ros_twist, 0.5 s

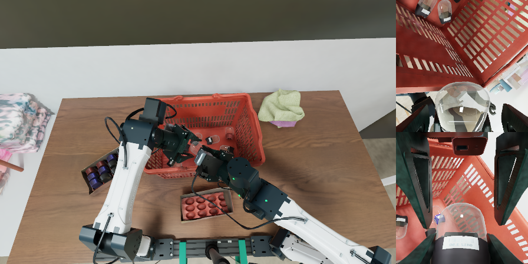R 286 33 303, 71 62 -34, 68 -50 53, 40. L 305 60 308, 8 -72 -69, 69 -46 56, 60. Camera 46 59 916, 46 -2 -89, -3 -100 0

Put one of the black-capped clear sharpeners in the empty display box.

right_twist: {linear: {x: -0.130, y: 0.004, z: -0.010}, angular: {x: -0.91, y: -0.19, z: 0.61}}
right_gripper: {position: 0.035}
left_twist: {linear: {x: 0.003, y: 0.064, z: 0.019}, angular: {x: 0.27, y: -0.82, z: -0.74}}
left_gripper: {position: 0.060}
